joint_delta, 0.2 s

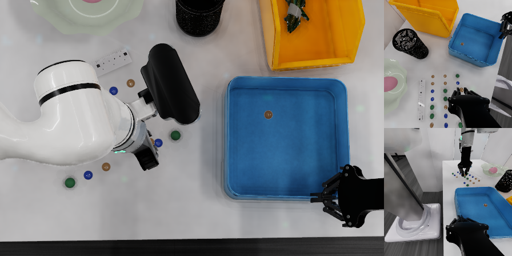R joints 5 109 -66 -68 -119 -102 67, 218 -216 51, 2 67 -74, 100 -3 1, 3. L joints -56 -102 136 87 124 76 -185, 301 44 66, 9 -16 -98, -92 -39 -2, 13. Camera 149 2 850, 22 -3 -98, -1 -100 3

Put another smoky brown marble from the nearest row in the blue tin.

R500500500500500500500497 L417448472442498497493487
